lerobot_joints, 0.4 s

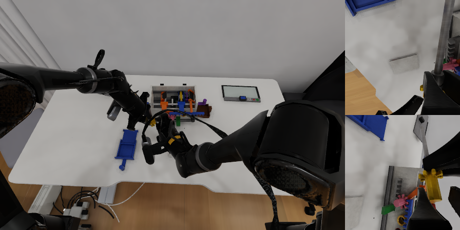R joints 60 123 -50 39 -46 -104, 317 53 164, 75 44 -49, 46 17 87, 35. L joints -21 116 -69 -27 39 -78, 343 99 146, 1 -34 -94, 96 -26 11, 17. Camera 22 -2 684, 54 2 -84, 3 -100 0
{"right_j1.pos": 60.0, "right_j2.pos": 123.2, "right_j3.pos": -50.2, "right_j4.pos": 38.7, "right_j5.pos": -45.7, "right_j6.pos": -103.8, "right_grip.pos": 35, "left_j1.pos": -20.9, "left_j2.pos": 115.9, "left_j3.pos": -68.5, "left_j4.pos": -26.5, "left_j5.pos": 38.9, "left_j6.pos": -78.4, "left_grip.pos": 17}

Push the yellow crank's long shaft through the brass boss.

{"right_j1.pos": 59.0, "right_j2.pos": 125.4, "right_j3.pos": -53.2, "right_j4.pos": 37.9, "right_j5.pos": -45.0, "right_j6.pos": -104.0, "right_grip.pos": 35, "left_j1.pos": -20.9, "left_j2.pos": 115.9, "left_j3.pos": -68.5, "left_j4.pos": -26.5, "left_j5.pos": 38.9, "left_j6.pos": -78.4, "left_grip.pos": 0}
